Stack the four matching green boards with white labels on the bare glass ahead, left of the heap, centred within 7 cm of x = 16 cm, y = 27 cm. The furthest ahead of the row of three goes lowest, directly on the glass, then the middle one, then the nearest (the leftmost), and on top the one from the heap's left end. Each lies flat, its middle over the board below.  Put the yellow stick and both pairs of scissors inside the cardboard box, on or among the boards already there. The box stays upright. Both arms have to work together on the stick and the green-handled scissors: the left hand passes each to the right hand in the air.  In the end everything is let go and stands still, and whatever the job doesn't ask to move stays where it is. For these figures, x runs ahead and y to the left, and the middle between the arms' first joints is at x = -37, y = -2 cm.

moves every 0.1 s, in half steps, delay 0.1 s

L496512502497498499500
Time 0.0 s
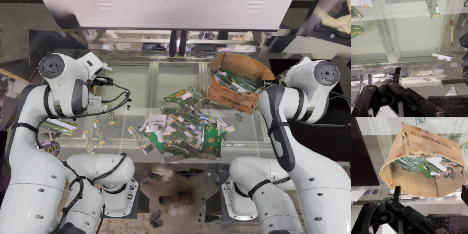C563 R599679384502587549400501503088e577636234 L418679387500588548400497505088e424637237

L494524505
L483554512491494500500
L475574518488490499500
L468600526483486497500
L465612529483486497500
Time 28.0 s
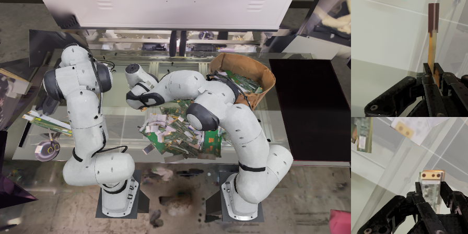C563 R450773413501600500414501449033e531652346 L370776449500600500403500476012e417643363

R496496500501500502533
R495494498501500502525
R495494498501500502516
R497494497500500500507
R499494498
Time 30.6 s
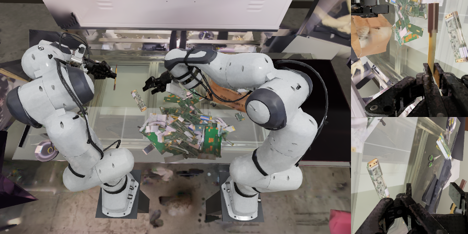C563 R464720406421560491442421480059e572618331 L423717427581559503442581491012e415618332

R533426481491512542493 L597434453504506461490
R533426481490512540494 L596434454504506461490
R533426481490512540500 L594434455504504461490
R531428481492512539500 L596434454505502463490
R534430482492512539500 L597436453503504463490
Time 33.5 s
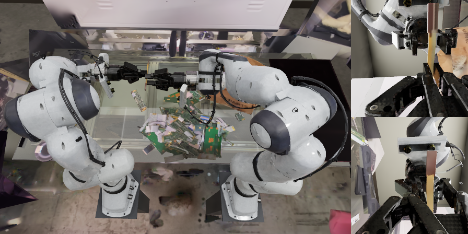C563 R465687399400500503500400500033e572612312 L467686406600500497500600500012e422612319

R498500501500500500467
R498502501500500500477
R500502500500500500486
R500500500500500500489
R500500500500500500489
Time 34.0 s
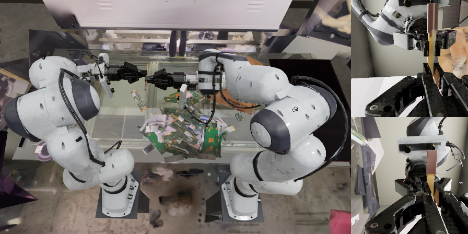C563 R465687399400500503500400500011e572612313 L467686407600500497500600500012e423612319

R500500500500500500489
L499500498500500500540
L499500498500500500540
R509500500 L487500500500500500540
R520500500 L474500501500500500534
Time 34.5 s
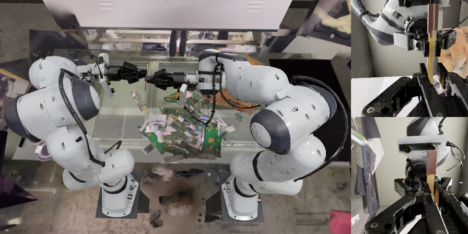C563 R465687399400500503500400500011e572612312 L467686406600500498500600500026e422612319

R549502506505496491490 L443506500501500502525
R571502511508490483490 L421514501501502502516
R594500523510486473490 L399532496511512515506
R603504528510484469490 L391546493520522528500
R611506531513484466490 L389552494522526534500
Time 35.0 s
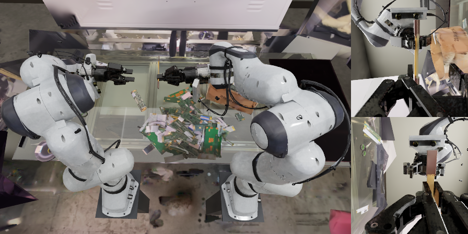C563 R484689404402518497482402491011e573611309 L446692406599512492489599509056e417614324

R613504530513482466490 L388554492521526532500
R613506530513482466490 L389562489521524532500
R613506530513482466490 L388560492523524531500
R611508531511482466490 L389558489524524533500
R612508532511484466490 L388560492522524534500
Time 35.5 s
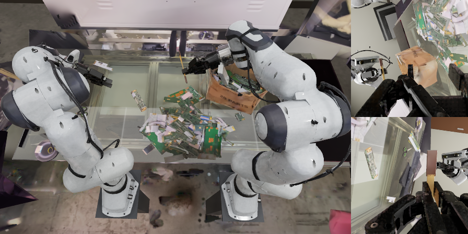C563 R511690412412546488457413475011e577611310 L420706403589541478467589532056e412618331

R612506534513484466490 L390560491522524534500
R613506532513482466490 L390560491521524532500
R611506531513482466490 L388562490521522532500
R613508532513484466490 L388560492523522531500
R613510532513484466490 L393562492523524531500
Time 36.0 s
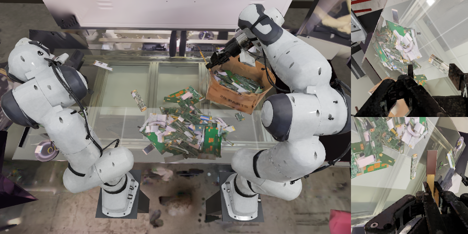C563 R544692422436576485436437455011e583612316 L388723401563573474452564560056e409620334

R613510532513484466490 L397566490521524532500
R612518532512484464490 L404574491522522534500
R612526532512484464490 L408578491524522533500
R607536532514482463490 L419584491524522533500
R607544532515482465490 L422586492524522533500
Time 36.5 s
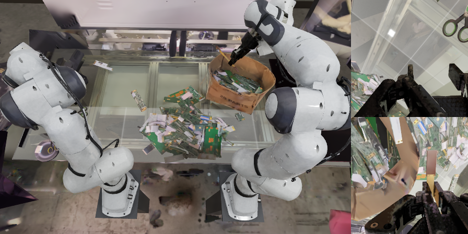C563 R570697430463592488429464440011e586613320 L365739400536591480452537579056e408620333

R599554529515484465490 L429594493524522533500
R594562527515486465490 L436598494522522534500
R575560520512488468490 L450594496520520528500
R562554516510490473490 L462582498518518525500
R540534510506492484490 L475552498511510515500
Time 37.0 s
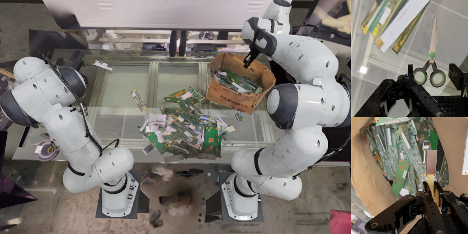C563 R594711438494600498432494427011e588614323 L349763398506600495463507593056e407621335

R527522505504496489490 L485534500507506510500
R512508501 L493514503
R504504498 L496506502
hold
R503500497
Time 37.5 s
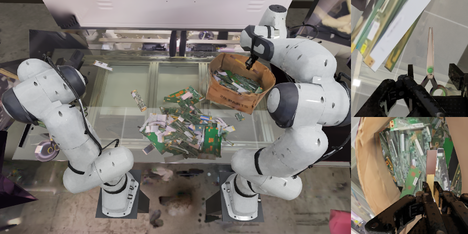C563 R598715439500600500434500425011e589615324 L346769398500600500466500594056e405623338

R503500497
R503500497
R503500497
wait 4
R501512497 L499510503500498500500
R500524496500498500490 L497520503500496500500
R502556495501494502490 L498532505
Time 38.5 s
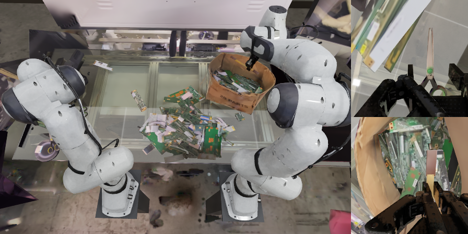C563 R598717438501600500434500425011e589615325 L346770398500600499465501594056e405624339

R502578495501492502490 L498534505
R502608499 L500524504
R501620502 L499512503
R500616504 L501502502502498499460
R502604505 L500500500500498500460
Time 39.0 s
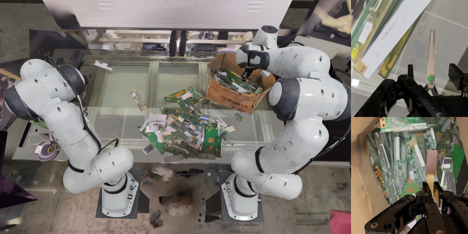C563 R598740436500600500437500422011e593618331 L346776399500600500465500594054e403627342

R501570506 L498500501500500500460
R499548503 L500500500500500500460
R501522502 L500500500500500500467
R501512502 L500502500500500500477
R500506504500500500535 L500502500500500500487
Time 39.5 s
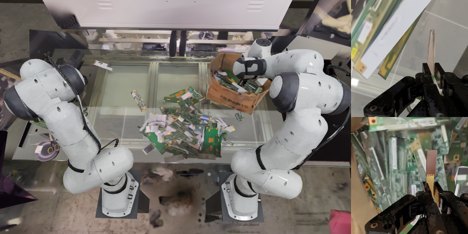C563 R598755436500600500437500422011e596623338 L345776399500600500464500593012e403627342

R500504504500500500535 L500500500500500500489
R500502504500502500534 L500500500500500500489
R501502502500502500524 L500500500500500500489
R501502502500500500515
R501502502500500500507
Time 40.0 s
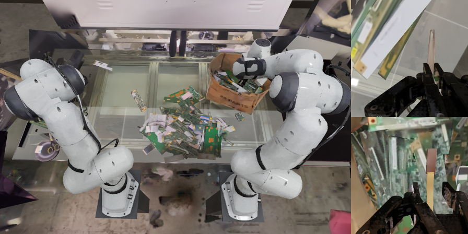C563 R598755437500600500436500423043e596623339 L345776399500600500464500593011e403627342

hold
hold
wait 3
R500486500 L500490500
R500474500 L500480500
R499438498 L502450499498496495490
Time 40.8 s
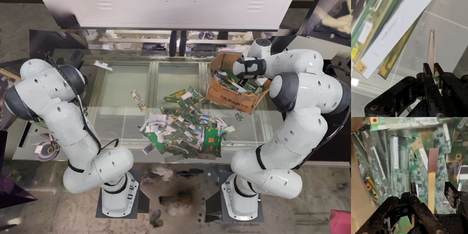C563 R599754437500600500436501423046e596623338 L345775399500600500464500593011e403627341

R496412495 L505426498494494492490
R498382495498498501506 L523406496485488481490
R498374495498498501506 L542404496479482472490
R496370495496502506507 L561410499477480469490
R495370494496504511500 L572418498478478471490
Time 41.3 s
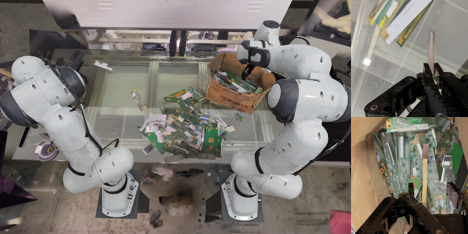C563 R599728438501600500436501423053e591616328 L352755399517598489456517588011e407621334

R476384491488510527506 L590428494478480471490
R458396486483516539500 L595430496478480471490
R434420486481518544506 L599434496480480470490
R420436484482518541500 L600438494480480472490
R393456477482518541506 L603440495480480472490
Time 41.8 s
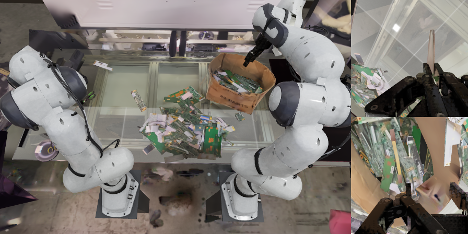C563 R589701435472596490430473434061e590615324 L377737397547585477450547572011e410619332

R384464476482518541500 L603440495479480472490
R373478472483518539506 L601440495479480472490
R370486471483518539500 L601440495480480472490
R369488468484518538506 L603440495480480472490
R371486469484518538500 L602442493479480472490
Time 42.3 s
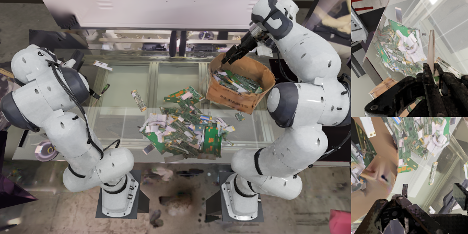C563 R554694427435574482438435455068e588614323 L407720396574561474456575549011e413617329

R371486469484518538507 L603442495479480472490
R368488472484518538500 L603442495480480472490
R371488473484520538506 L602442493480480472490
R372486471484520538500 L604442492479480472490
R372486471484520538505 L605442494479480472490
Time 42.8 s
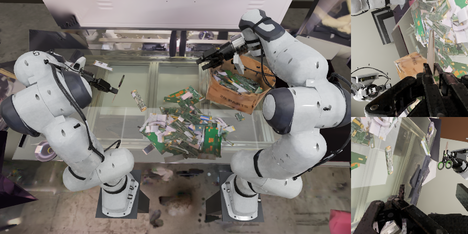C563 R519690420411544485460411477079e583613320 L435705396592534479472592526011e417614323

R373486472486520537500 L605442494479478472490
R374488474486520537505 L600444494479478472490
R373488472484520538500 L600444494481480473490
R390488476486518533505 L585452494484484479490
R406490482489516529500 L571462496485486482490
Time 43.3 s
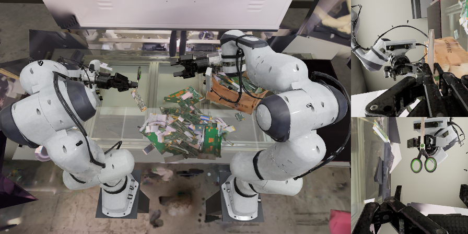C563 R489687413401513495487401494085e578613318 L458692395599509492492599507011e421611315

R439492491494512520500 L545474497490490487490
R463498495497508512500 L531484497494494492490
R487496501 L514492498
R496496502 L505498498
hold
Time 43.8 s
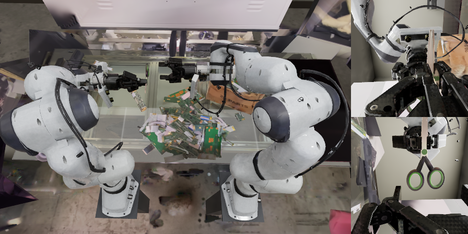C563 R477686411400501502499400500087e576613319 L468687395600499498501600501011e424610310

hold
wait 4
R488502499
R476502500
R451502503
R433502508500498500500
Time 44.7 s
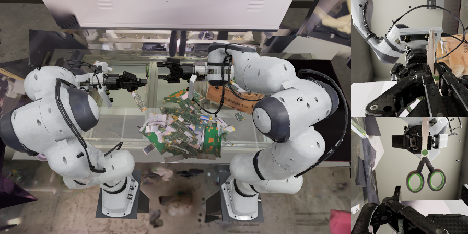C563 R473686410400500503500400499087e576614321 L468687394600500498500600500011e424610309

R442502507
R459502508
R485500505
R489502501
R496502502500500500460
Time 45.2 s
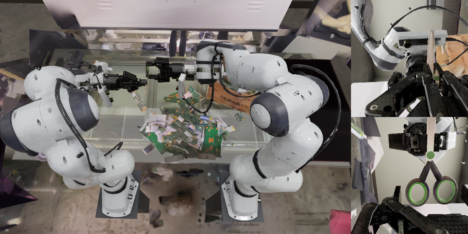C563 R463686411400500502499400500087e575615325 L468687394600500498500600500011e424610309

R498500501500500500460
R498500501500500500460
R498500501500500500460
R498500501500500500460
R498500501500500500460
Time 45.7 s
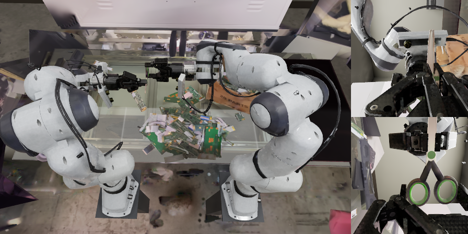C563 R463687411400501502499400500072e575615326 L468687394600500498500600500011e424610309

R500500500500500500460 L500500500500500500540
L500500500500500500540
R509500500 L488500499500500500540
R518500501 L476500500500500500535
R539500504504496494490 L442502498500500500525
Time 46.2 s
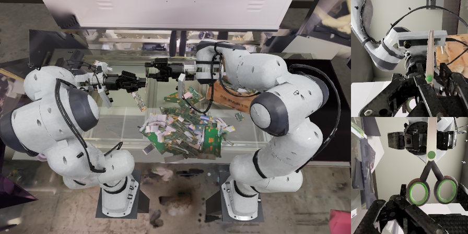C563 R464687412400500502499400500072e575615325 L466687394600500498500600500035e424610309

R558502506505492487490 L420508497498500501517
R581502518508488479490 L396524488496498515507
R590504523512486473490 L389536478495496528500
R598506528514484467490 L386540473494492536500
R601504529513482466490 L387544468493492534500
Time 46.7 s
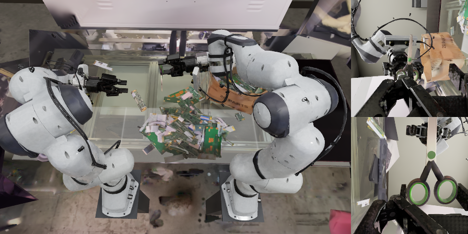C563 R482688417402518495483402490072e578614323 L443693391599515501485599497056e420610310

R601506529513482466490 L389550469493492532500
R602508530514482467490 L388548472491494533500
R601510529512484468490 L388548472492494535500
R601510529512484468490 L388546472493494534500
R604508530513484466490 L389546469493492532500
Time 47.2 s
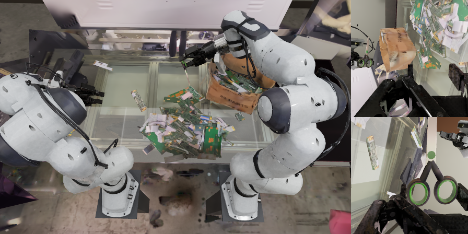C563 R511690426415550486455416471072e582615324 L410708383587548507453587487056e418610305

R602508530513484466490 L387548468493492532500
R602508530511484466490 L386550473493492534500
R602508530512484468490 L388550472491494533500
R605508531514484467490 L387548470491494533500
R604508530513484466490 L386548471493492532500
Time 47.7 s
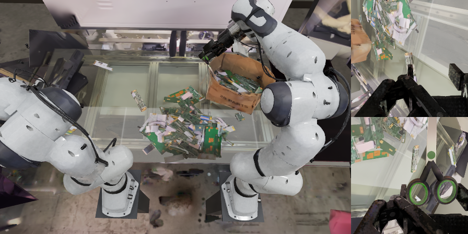C563 R537692435436575484438438453072e585616328 L379720375567573508430567477056e416611306

R601514529513484466490 L388550472493492534500
R597518530513484466490 L389554469492492535500
R595526529513484466490 L393560474492494535500
R593530530514484467490 L395568473492492535500
R589540527514486467490 L402580474492492535500
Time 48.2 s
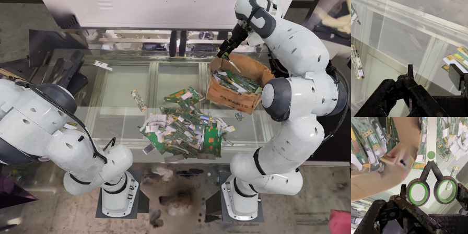C563 R560696443462592487431463438072e587618332 L353733368543590507415543468056e412612309

R590546525514486467490 L409586474492492535500
R581552522514486467490 L418594478492492535500
R576554522514486467490 L421598481492492536500
R563552517512488473490 L441590485493492532500
R550546512510492478490 L453580489494494525500
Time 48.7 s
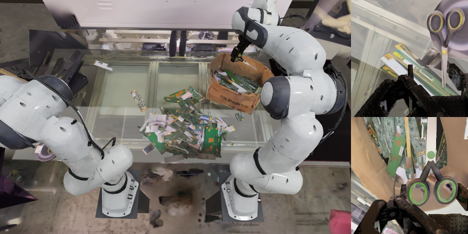C563 R582710450493600497435493425072e587619334 L329759362508600502409508458056e405616321

R534530507505494487490 L472552495496496515500
R523518503503496492490 L480534496498498510500
R513506500 L493512499
R508502498 L497504499
R503500497
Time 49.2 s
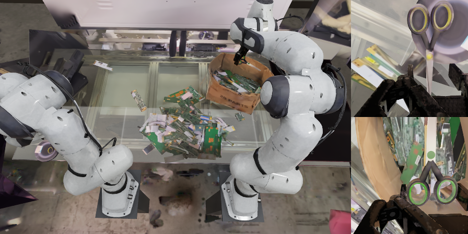C563 R586715452499600500437500422072e588619334 L325766361500600500410500457056e401620328

R505498496
R505498496
R503498497
hold
hold
hold
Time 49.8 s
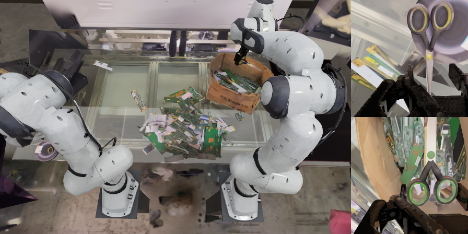C563 R587715451500600500437500422072e588619334 L325766361500600500410500457056e401620328

hold
R500512500499502498490 L497510499500498500500
R500524500 L496520500498494501500
R499558503500504500490 L496530500
R501580506503506501490 L497532503
R502610505 L498522501
R500620504 L497512499
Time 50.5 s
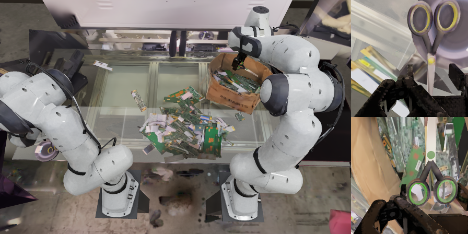C563 R587728451500600500434500425072e588622338 L324772361500600499411500454056e399623332

R500616504 L498502501500500500460
R501602506 L499500503500500500460
R502568505 L498500501500500500460
R500548504 L500500500500500500460
R502522504 L500500500500500500467
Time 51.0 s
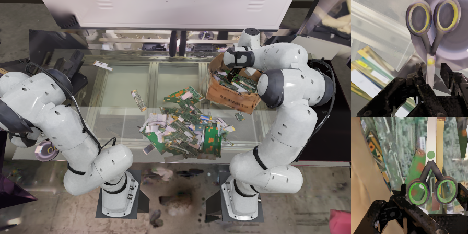C563 R587754451500600500434500425072e590629347 L324773361500600499411500455023e398624333

R501512502 L500500500500500500477
R501504502500502500515 L500500500500500500486
R501504502500502500515 L500500500500500500491
R501504502500500500515 L500500500500500500491
R499504503500500500509 L500500500500500500491
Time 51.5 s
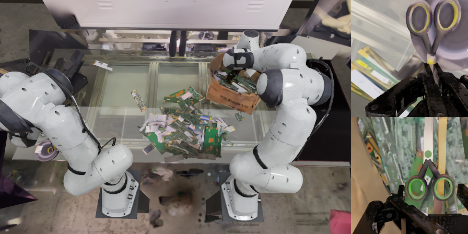C563 R587755451500600500434500425083e591629348 L324773361500600499411500455009e398624333

R499504503
hold
hold
hold
hold
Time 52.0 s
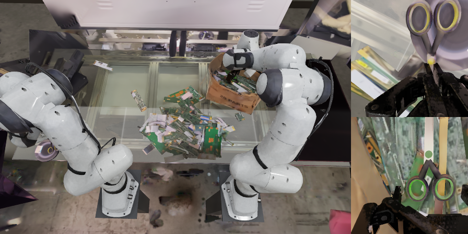C563 R587756451500600500434500425088e590629348 L324773361500600499411500455009e398623332

hold
R500486500 L500488500
R500474500 L500474500
R501438497 L507436501503502492491
R498412496 L516410501503504483491
R498382495 L545394512506506471491
R497372493 L570396523508508464491
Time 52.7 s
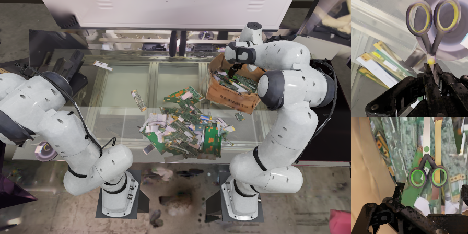C563 R587741452500600501434501425088e589625343 L326759362508600501410508456009e403618324

R498368495496500506500 L595414535508510461491
R498370495493502510500 L603426538509508463491
R481386487487510526500 L614442542508508465491
R463398477482516537500 L617444543509508467491
R438420467481518544500 L618446543509508467491
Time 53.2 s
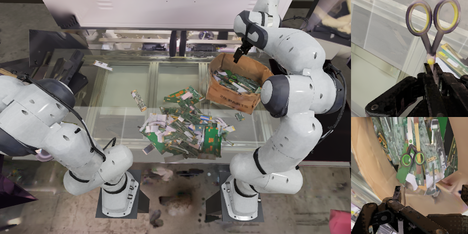C563 R584709450488599495430488430088e588620335 L352739371541591506415540465009e410613313

R424434460482518541500 L618448543509508467491
R402460448482518541500 L617448545509508467491
R394466441483518539500 L617448545509508467491
R389480434483518539500 L617446543509506467491
R384486434484518538500 L618446543509506467491
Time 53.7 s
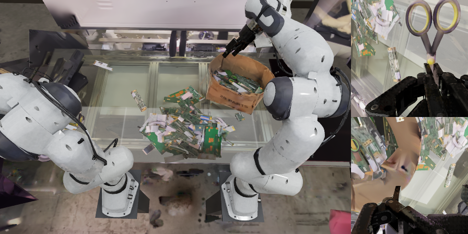C563 R558695437447583484432447449088e588617329 L386724383569572508431568476009e415611310

R383490432484518538500 L618446543509506467491
R385490436484518538500 L617448543509508467491
R385490436484518538500 L615448544509508467491
R385490436484518538500 L617446543509508467491
R384490434485518535500 L617448543509506467491
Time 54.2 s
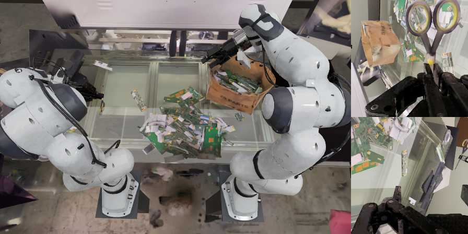C563 R527692420419556483450419470088e583613318 L417710393587548506453587486009e418611310

R383488437486520537500 L617448543509506467491
R383490437486520537500 L615448544509506467491
R387492435484520538500 L615446544508508465491
R388490437484518536500 L613448545508508465491
R387488440486518537500 L611448546509506467491
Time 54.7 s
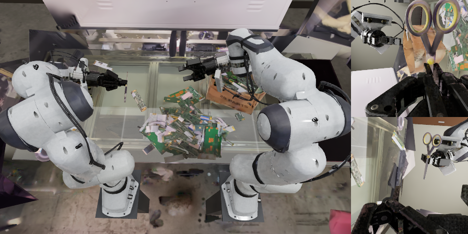C563 R500689405404526491475404489088e577610309 L445697403597522502478597494009e420611315

R401490446488518532500 L598452541507504473491
R415494453488516527500 L586458533506504475491
R446494470493510519500 L556470525505504482491
R466496483496506511500 L537482518503502488491
R489498496 L513490509502500495491
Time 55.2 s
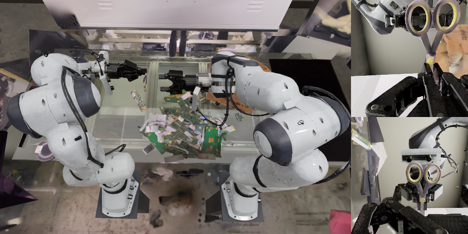C563 R478687394400501502499400501088e573610304 L468687411600501498499600499009e422613322

R497500497 L503494503
hold
hold
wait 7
R488500499
R478500499
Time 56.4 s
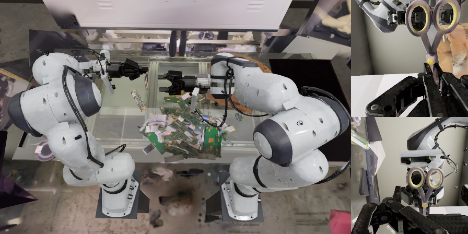C563 R477687393400501502499400501088e573610304 L468687411600500498500600500009e423613322

R453502502
R434504506
R442506507501500502500
R459504508
R483502506
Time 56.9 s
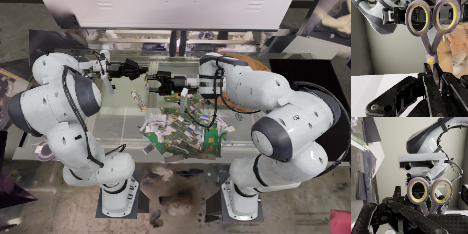C563 R465687393400500502500400500088e572611308 L468687411600500498500600500009e423613322

R488502503
R496502502500500500460
R499502503500500500460
R499502503500500500460
R499502503500500500460
